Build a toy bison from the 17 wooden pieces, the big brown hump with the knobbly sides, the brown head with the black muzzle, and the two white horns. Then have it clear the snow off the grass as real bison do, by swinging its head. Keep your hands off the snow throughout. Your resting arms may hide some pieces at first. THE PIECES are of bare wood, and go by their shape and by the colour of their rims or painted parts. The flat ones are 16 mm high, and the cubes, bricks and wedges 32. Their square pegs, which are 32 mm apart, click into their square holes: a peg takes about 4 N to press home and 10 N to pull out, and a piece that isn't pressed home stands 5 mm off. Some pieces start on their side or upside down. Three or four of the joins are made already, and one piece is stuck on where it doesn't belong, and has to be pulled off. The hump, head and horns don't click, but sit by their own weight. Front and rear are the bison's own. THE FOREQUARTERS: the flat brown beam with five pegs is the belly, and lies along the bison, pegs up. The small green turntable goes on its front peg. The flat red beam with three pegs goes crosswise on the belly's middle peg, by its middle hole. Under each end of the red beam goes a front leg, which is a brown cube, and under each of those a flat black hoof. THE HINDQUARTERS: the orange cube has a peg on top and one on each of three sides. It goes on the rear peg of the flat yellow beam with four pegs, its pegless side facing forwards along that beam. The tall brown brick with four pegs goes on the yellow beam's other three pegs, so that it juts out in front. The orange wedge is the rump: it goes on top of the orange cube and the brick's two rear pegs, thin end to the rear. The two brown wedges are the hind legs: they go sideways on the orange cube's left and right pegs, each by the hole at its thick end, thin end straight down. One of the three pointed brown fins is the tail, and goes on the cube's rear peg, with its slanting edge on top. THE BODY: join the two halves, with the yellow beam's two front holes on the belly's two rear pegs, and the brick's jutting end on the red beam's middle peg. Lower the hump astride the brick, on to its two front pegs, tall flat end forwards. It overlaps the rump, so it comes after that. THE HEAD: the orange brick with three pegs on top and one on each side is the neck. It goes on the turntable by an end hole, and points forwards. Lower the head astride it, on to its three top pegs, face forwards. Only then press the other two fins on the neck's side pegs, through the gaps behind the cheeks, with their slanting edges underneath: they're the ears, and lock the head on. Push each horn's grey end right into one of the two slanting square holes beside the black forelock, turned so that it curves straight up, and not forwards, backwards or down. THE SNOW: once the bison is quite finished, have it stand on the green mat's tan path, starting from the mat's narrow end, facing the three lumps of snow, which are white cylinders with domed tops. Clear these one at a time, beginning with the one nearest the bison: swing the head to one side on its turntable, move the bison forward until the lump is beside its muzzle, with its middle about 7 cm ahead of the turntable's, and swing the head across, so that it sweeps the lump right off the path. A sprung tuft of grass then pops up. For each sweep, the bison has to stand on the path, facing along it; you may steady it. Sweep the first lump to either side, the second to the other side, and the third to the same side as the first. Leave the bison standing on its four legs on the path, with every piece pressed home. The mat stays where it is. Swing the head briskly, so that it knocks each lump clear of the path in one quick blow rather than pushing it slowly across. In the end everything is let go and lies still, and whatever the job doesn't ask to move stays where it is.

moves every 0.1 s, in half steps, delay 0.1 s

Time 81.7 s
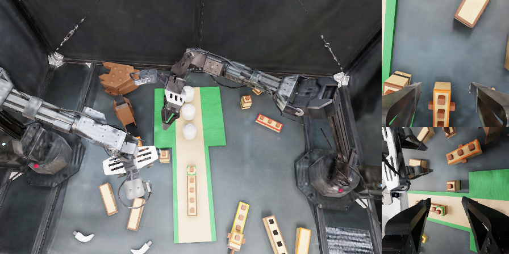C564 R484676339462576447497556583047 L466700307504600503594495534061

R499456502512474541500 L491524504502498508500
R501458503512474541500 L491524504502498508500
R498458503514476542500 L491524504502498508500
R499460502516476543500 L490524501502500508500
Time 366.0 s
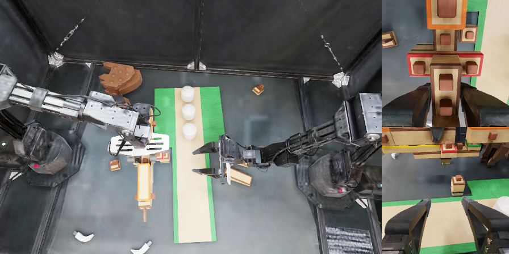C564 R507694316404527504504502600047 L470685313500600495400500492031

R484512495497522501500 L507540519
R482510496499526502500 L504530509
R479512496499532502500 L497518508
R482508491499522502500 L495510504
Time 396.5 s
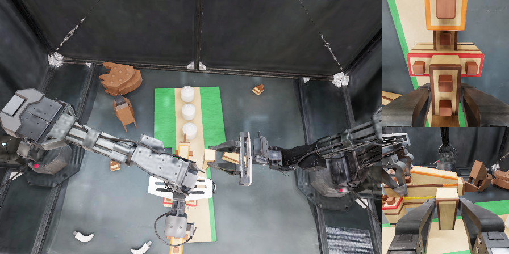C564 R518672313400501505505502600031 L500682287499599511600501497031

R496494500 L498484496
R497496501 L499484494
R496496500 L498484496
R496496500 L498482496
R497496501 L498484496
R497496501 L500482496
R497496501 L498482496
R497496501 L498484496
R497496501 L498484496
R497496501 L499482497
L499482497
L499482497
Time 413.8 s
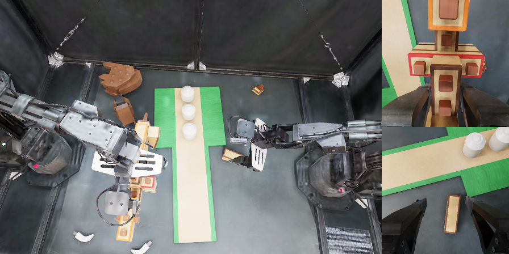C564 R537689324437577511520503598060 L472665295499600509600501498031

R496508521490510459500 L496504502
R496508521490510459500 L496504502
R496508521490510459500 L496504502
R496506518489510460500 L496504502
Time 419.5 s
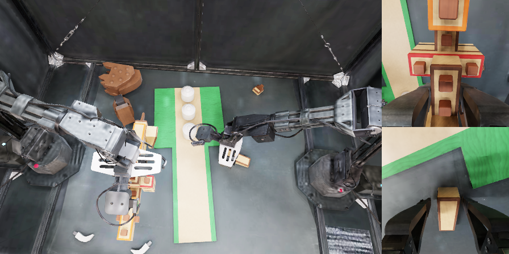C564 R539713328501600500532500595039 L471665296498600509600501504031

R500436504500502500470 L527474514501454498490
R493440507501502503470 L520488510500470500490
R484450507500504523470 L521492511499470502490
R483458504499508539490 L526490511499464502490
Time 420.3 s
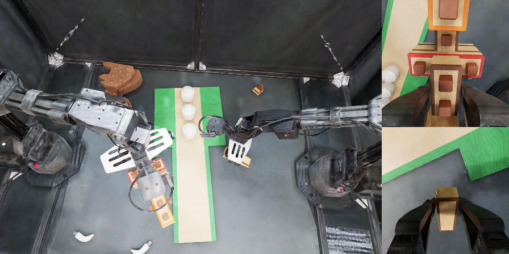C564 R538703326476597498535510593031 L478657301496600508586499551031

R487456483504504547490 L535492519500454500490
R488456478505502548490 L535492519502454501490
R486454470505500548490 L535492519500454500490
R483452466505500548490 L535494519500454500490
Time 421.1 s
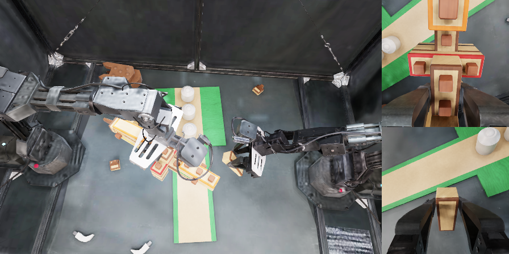C564 R535689316428569503525522594031 L487653308493600505543498590031

R481448448506496546490 L536500522500454500490
R480446445508494547490 L536502522500454500490
R477442443511496547490 L534504521500454500490
R475442442512498545490 L534508521502454501490
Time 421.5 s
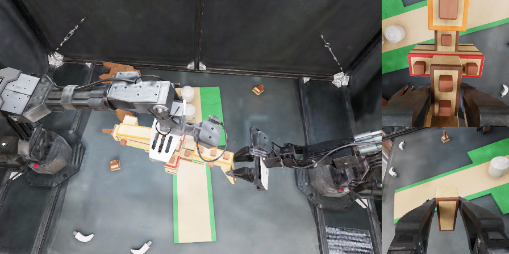C564 R531680307411546503516523596031 L492653312492600503515498599031

R473452445516504543490 L534508521501454498490
R472460450518508539490 L533510523501454498490
R472468461523516535490 L531512522500454500490
R470472469525520532490 L532512520501454498490
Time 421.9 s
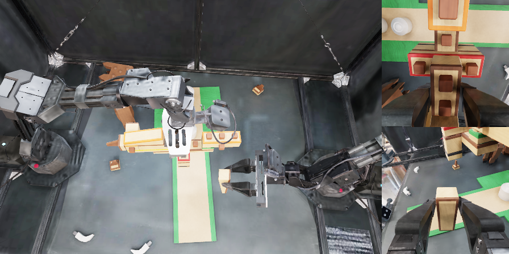C564 R527673298403522509512517598031 L496654315492600501486497599031

R468476480526524530490 L529514521501454498490
R470484488526528526490 L529516518501456498490
R455498493517518518490 L528518520501454498490
R438510494506508509490 L529520518501454498490
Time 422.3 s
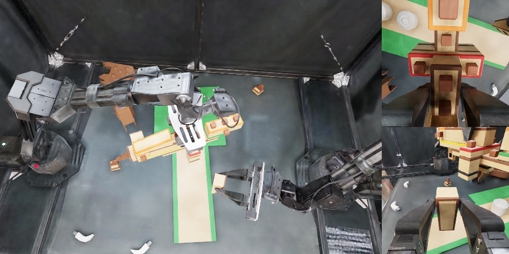C564 R523671294403504524524503597031 L500656318492600500459497591031

R452508501 L526522519501454498490
R472498504 L524524518501454498490
R488492497 L523526517501454498490
R490492496 L522530514501454498490
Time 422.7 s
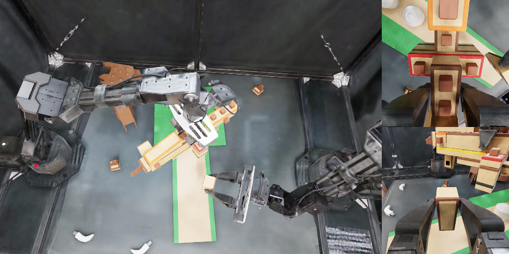C564 R517673294404502526526501596031 L503660320493600498434497575031

R492492497 L518534513500454500490
R492492497 L515538514502454501490
R492492497 L511544512501454503490
R492492497 L509546513502454501490
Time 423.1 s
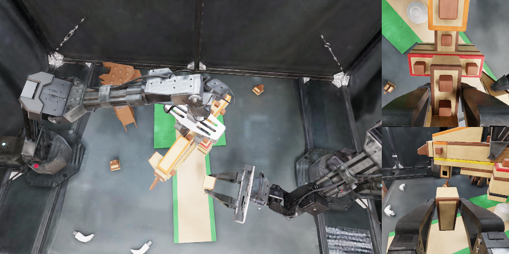C564 R517673294404502526526501596031 L505663321496600496417498556031

R492492497 L505548510502456501490
R492492497 L504548509502456501490
R492490497 L502528508502472501490
R494492499 L499522509502486501490
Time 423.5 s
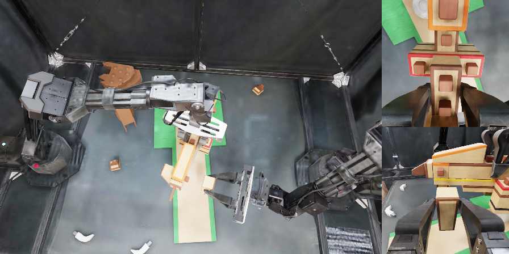C564 R517673294403502526526502597031 L505672322496600495404498529031

R497496501 L499522509
R497496501 L499522509
R497496501 L499520509
R497496501 L499518509
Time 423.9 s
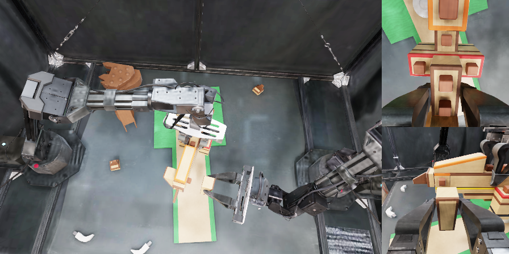C564 R516672294403502526526502597031 L506675322496600495403497526031

R497496501 L497516508
R497496501 L497516508503496499490
L497512508
L499506506
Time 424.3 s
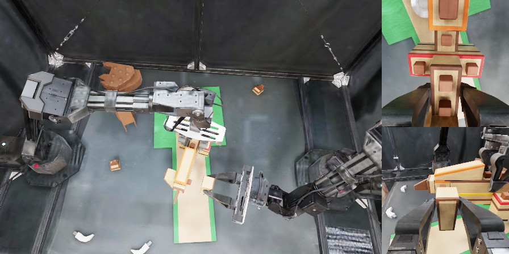C564 R516672294403501526526502597031 L505679322496600495403497525031

L500498507
L499496509
L499496509
L497494508
L499496509
L499494506
L499494506
L497494508
L499496509
L499494506
L497494508
L499494506
R493504500 L499494506
R488508500 L499494506
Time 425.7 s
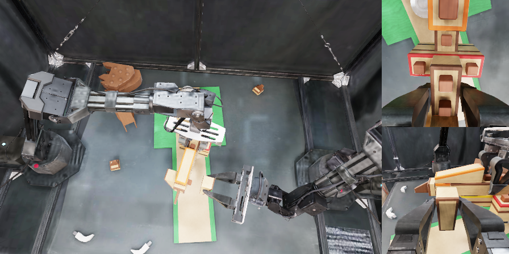C564 R516672294403501526526503597031 L506680322496600496403497525031

R484510499 L499494506
R484510499 L499494506
R484510499 L499494506
R484510499503500499490 L499494506
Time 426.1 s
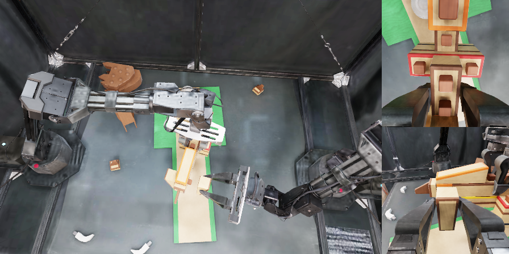C564 R514673294403501526526503596031 L506680322496600496403497524031

R487508499 L498496503
R494504499 L501496503
L501494503
L498494503
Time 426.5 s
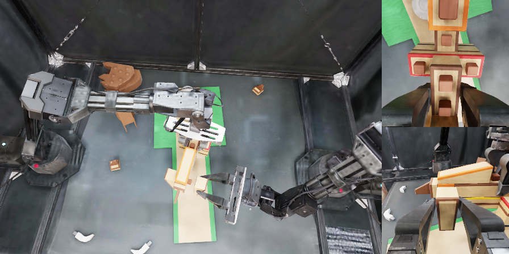C564 R512674294403501526526502597031 L505680322496600496403497524031

L501494503
L501494503
L501494503
L501494503
L501494503
L501494503
L501494503
L500494500
L501494503
L500494500
L501494503
L500494500
R494502501 L499494502
R492504502 L501494503
R491506504 L499494502
R491508504501500498490 L499494502
R492504502 L501494503
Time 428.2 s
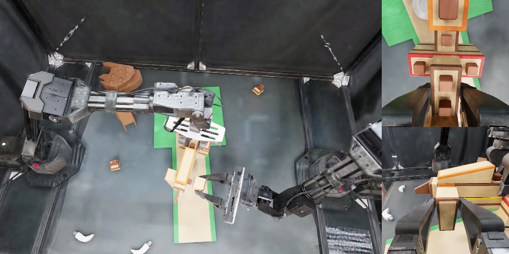C564 R511675294403501526526501597031 L505680323496600496403497524031

R494502501 L499494502
R493504500 L499494502
R489502503 L499494502
R489502503 L499494502
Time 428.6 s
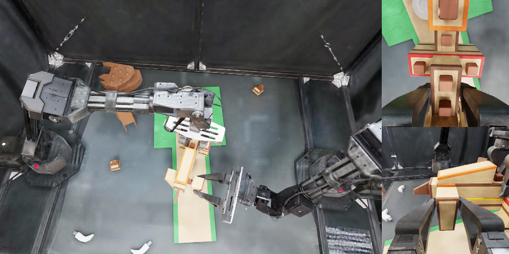C564 R509675294403501526526501597031 L505680323496600496403497524031

R493502503 L499494502
R496502502 L502492501
L502492501
L503494499
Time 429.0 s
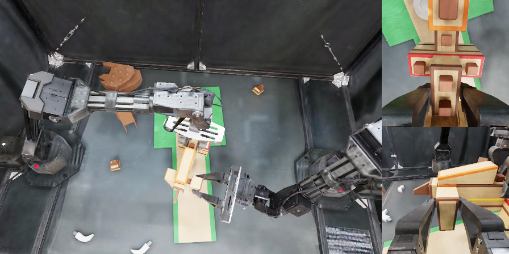C564 R508676294403501526526500597031 L505680323495600497403496524031

L503494499
L503492499
L503492499
L503492499
L503494499
L503496499
hold
R502502497
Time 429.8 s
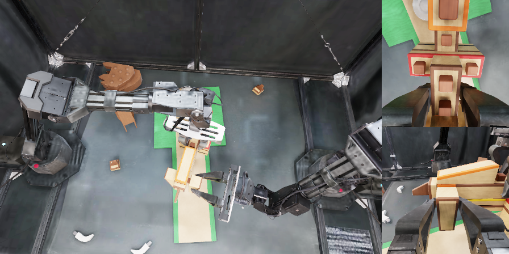C564 R508676295404501526526501596031 L505679323496600497403497524031

R500500496
R497500505500502500490 L503498495497496498490
R493498515 L507496493495494497490
R490498524500504500490 L511498490496492495490
R488496530500506500490 L513498487494490494490
R490496531500508500490 L515498488494492494490
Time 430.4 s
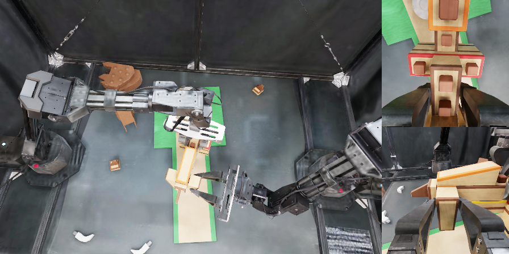C564 R507675295403501526526500597031 L506679323497600495402498522031

R491498525499506502490 L512498484496494495490
R493498522499506502490 L512498484496496495490
R493496522499506502490 L512498481496498495490
R495496523499506502490 L512498481496498495490
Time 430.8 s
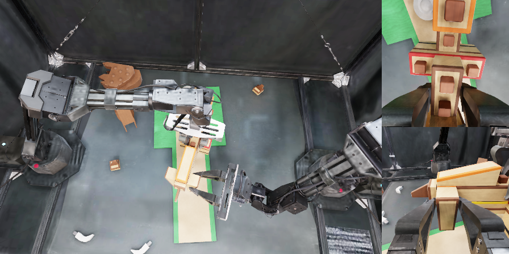C564 R507676296404501526526500596031 L506679323497600495402498520031

R497496517 L508498486499500497490
R498498511500504500490 L505500489501502498490
R500498504500502500490 L503500492501504498490
R501500503 L500500493500506500490
R500498500500500500490 L500500493502508501490
R500498496 L496500495503508502490
R500500496 L496502495503508502490
R500498496 L497500493502508501490
L499500494502506501490
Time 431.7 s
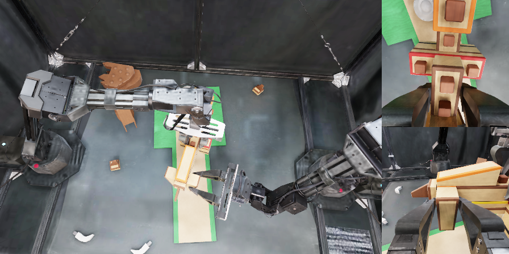C564 R506676296404501527527500596031 L506679324497600495402498520031

R502500497 L497500493502506501490
R502500497 L497500493502506501490
R502500497 L497500493502506501490
R502500497 L497502493502506501490
R502500497 L497502493502506501490
R502500497 L499500494502506501490
R502500497 L497502493502506501490
R502500497 L499500494502506501490
R502500497 L497502493502506501490
L499500494502506501490
L497502493501506503490
L496500495
L497500493502506501490
R504500493500498500490 L496500495502508501490
R506502490501496498490 L494502499502508504490
R506502487 L493502500502508504490
R508504484 L492502502502508504490
R507504485 L493504503502508504490
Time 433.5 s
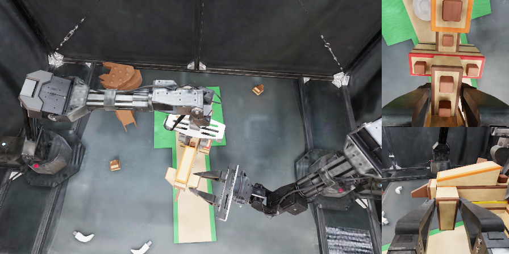C564 R507675296404501527527500596031 L506679323497600495402498522031

R506504487 L492504505502506504490
R504504490 L492504505502504504490
R504504493 L494504506502504504490
R504502493 L493504507502504504490
R504504493 L493502507502504504490
R504504493 L493504507502504504490
R504504493 L493504507502504504490
R503504492 L492502505502504504490
R503502492 L493504507502504504490
R501502494 L493504507502504504490
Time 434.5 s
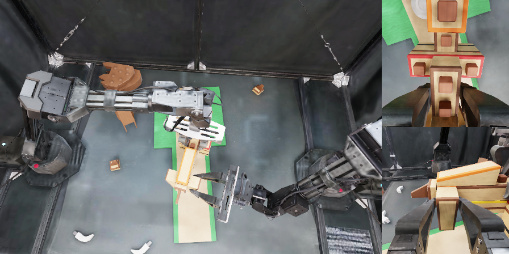C564 R507675295404501526526500596031 L506679322497600495403498523031

R502502497 L494502510
R502502497 L494504510502504504490
R502502497 L494504510502504504490
R502502497 L494504510502504504490
R502502497 L494502510
R502502497 L494504510502504504490
R502502497 L494502510
R502502497 L492502509
R500500496 L494504510
R502500497 L495502508
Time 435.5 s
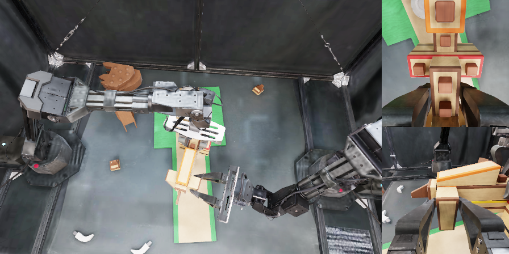C564 R507676294404502526526500596031 L506679322497600496403498524031

R502502497 L495504508
R526500488 L495504508
R551502482 L495504508
R563490485 L495504508
R561482493 L491502511
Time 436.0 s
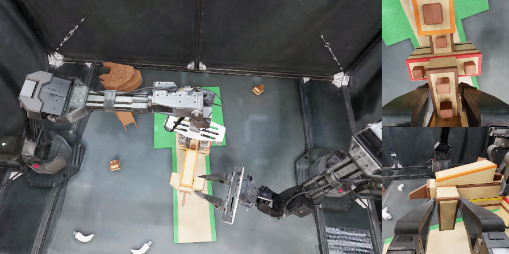C564 R510675294404502526526499596032 L506679322497600496403499525032

R550482498 L489504514503500507490
R523492498 L484506514504502509490
R499502497 L480510513504502509490
R488506497 L478514512503502511490
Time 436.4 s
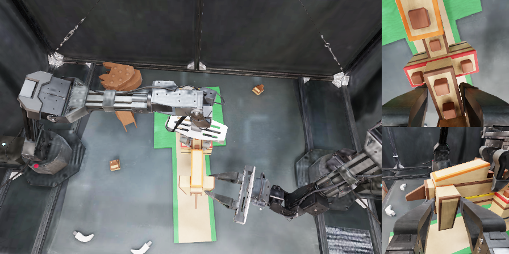C564 R517673294403502526526501597034 L508678322501600495403502524035

R488506497 L480514513503502511490
R484506499 L480512513503502511490
R481508500 L483512513504502509490
R478508501 L484512514502502508490
